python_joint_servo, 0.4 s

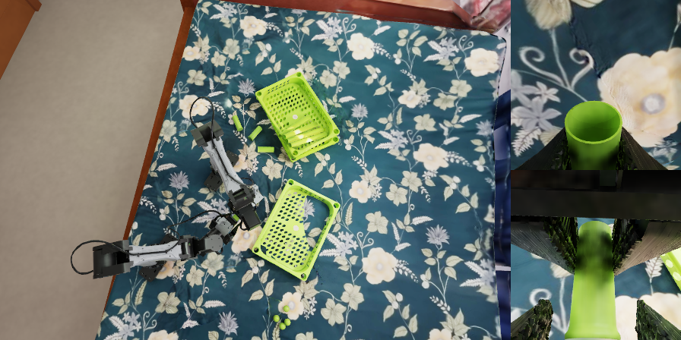R joints 44 76 26 16 -31 -19, 187 68 116, 16 86 -49, 98 -18 0, 55. L joints -28 80 58 -67 4 -107, 196 113 112, -2 -7 -100, 98 -20 -1, 26. Camera 334 4 1265, -16 24 -96, 84 55 0
right.servo_j([0.765, 1.330, 0.458, 0.273, -0.543, -0.331])
right.gripper.move(0.055)
left.servo_j([-0.493, 1.399, 1.009, -1.163, 0.071, -1.873])
left.gripper.move(0.026)

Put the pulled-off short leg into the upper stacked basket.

right.servo_j([0.666, 1.193, 0.394, 0.166, -0.610, -0.396])
left.servo_j([-0.361, 1.355, 1.020, -1.226, 0.062, -1.728])
left.gripper.move(0.000)
